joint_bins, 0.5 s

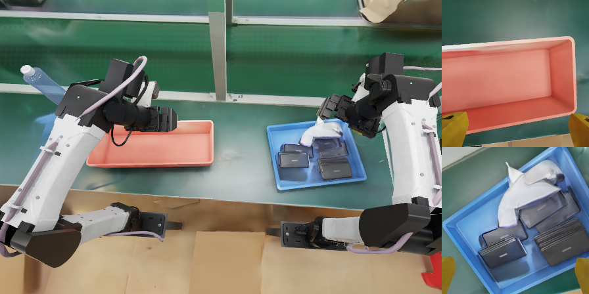R joints -6 90 89 -75 0 18, 322 -329 210, 24 -2 -97, -38 -92 -8, 94. L joints -17 78 82 -72 6 -18, 277 200 234, 32 -19 -93, -2 -98 20, 77. Camera 5 -7 800, 34 4 -94, 6 -100 -2

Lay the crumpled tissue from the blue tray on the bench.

131 150 128 136 129 160 255 101 139 117 151 135 96 191
